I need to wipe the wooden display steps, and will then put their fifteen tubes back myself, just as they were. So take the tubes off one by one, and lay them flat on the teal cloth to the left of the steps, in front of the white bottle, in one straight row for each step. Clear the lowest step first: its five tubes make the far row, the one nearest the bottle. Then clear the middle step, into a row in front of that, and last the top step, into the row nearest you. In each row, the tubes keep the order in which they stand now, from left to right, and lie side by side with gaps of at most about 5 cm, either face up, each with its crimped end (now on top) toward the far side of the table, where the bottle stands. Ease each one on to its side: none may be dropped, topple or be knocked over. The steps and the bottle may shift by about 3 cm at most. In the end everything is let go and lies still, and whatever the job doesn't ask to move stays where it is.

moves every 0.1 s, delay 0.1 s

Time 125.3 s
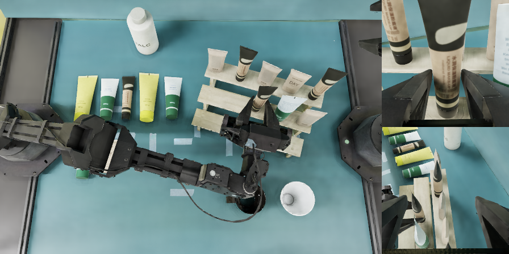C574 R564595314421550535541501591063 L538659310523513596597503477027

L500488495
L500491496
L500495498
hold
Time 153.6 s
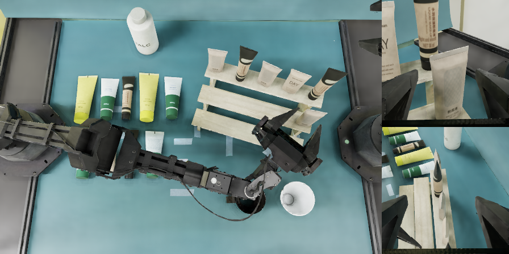C574 R564595314421550535541501591063 L565656297567501574574498433054

L507521504500501503500
L506520503500501504500
L506521504501500504500
L507520505501500503500
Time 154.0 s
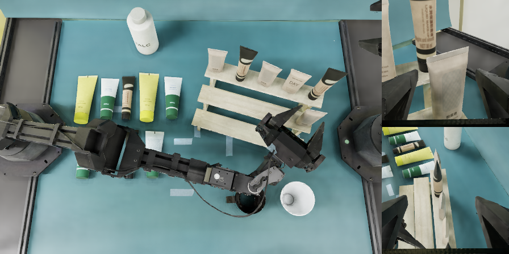C574 R564595314421550535541501591063 L567657299568501574574498432054

L506520505
L504519502500501503500
L502518501500501503500
L501517499500501503500
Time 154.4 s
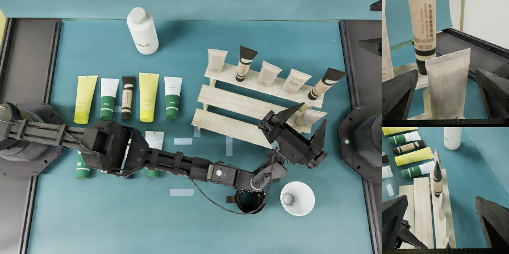C574 R564595314421550535541501591063 L568658301567501574574498433054

L501518498501500503500
L501518499501500503500
L501518498501500503500
L501513499
